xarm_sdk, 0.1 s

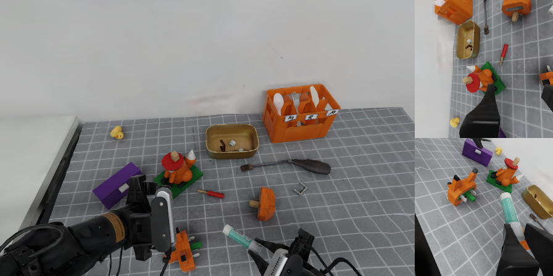R 142 -38 137, 65 56 -51, 76 -52 39, 18. L 217 141 173, 59 -40 -70, -78 -5 -63, 64. Camera 11 42 616, 66 2 -75, -1 -100 -3
right.set_servo_cartesian([141.7, -38.5, 136.9, 142.6, -49.7, 85.9])
right.set_gripper_position(156)
left.set_servo_cartesian([217.0, 141.0, 173.0, -138.0, -19.9, -103.5])
left.set_gripper_position(549)

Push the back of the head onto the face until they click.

right.set_servo_cartesian([139.6, -75.3, 111.8, 148.2, -52.0, 69.6])
right.set_gripper_position(0)
left.set_servo_cartesian([237.4, 154.6, 159.1, -137.5, -20.7, -98.7])
left.set_gripper_position(644)
